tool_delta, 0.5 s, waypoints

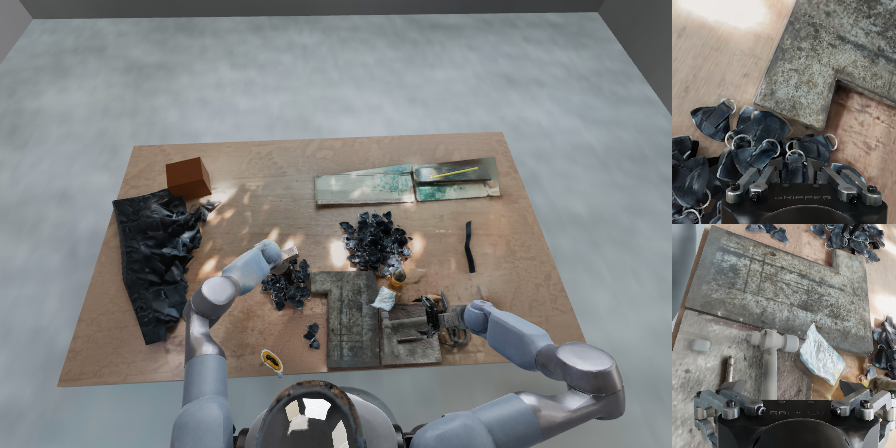R 287 1274 333, -49 84 24, -10 -33 94, 102. L -157 1380 493, 29 95 -5, 34 -16 -93, 28. Camera 1414, 0 87 50, 100 0 0

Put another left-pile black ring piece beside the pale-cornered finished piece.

R500500500500501500501 L503502492500500500472
